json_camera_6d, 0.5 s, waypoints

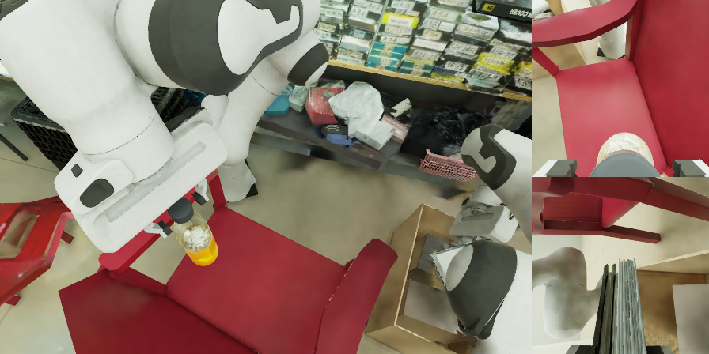R 465 174 673, -54 84 -8, 16 20 97, 25. L -121 51 419, 24 67 70, -68 63 -37, 54. Camera 997, 1 -54 -84
{"right": {"position": [0.465, 0.174, 0.673], "rotation": [-0.824, -0.511, 0.244, 0.165, 0.196, 0.967], "gripper": 0.025}, "left": {"position": [-0.121, 0.051, 0.419], "rotation": [0.691, 0.384, -0.612, -0.680, 0.631, -0.372], "gripper": 0.054}}

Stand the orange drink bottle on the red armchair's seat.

{"right": {"position": [0.462, 0.224, 0.713], "rotation": [-0.844, -0.494, 0.208, 0.147, 0.161, 0.976], "gripper": 0.000}, "left": {"position": [-0.125, 0.108, 0.501], "rotation": [0.742, 0.340, -0.578, -0.630, 0.647, -0.428], "gripper": 0.013}}
